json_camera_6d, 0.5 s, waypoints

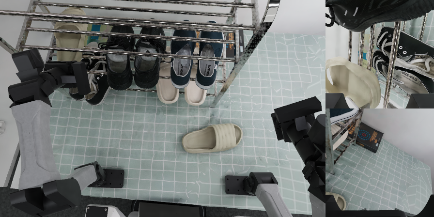R 379 33 653, 6 -60 80, 89 -33 -32, 49. L -339 -135 733, 18 -42 89, 5 91 42, 30. Camera 915, 0 -30 -96
{"right": {"position": [0.379, 0.033, 0.653], "rotation": [-0.455, -0.730, -0.510, 0.888, -0.330, -0.319], "gripper": 0.049}, "left": {"position": [-0.339, -0.135, 0.733], "rotation": [0.983, 0.026, -0.182, 0.053, 0.906, 0.419], "gripper": 0.030}}

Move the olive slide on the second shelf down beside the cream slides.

{"right": {"position": [0.379, 0.033, 0.653], "rotation": [-0.455, -0.730, -0.509, 0.888, -0.331, -0.319], "gripper": 0.049}, "left": {"position": [-0.331, -0.151, 0.760], "rotation": [0.981, 0.052, -0.186, 0.034, 0.902, 0.431], "gripper": 0.030}}
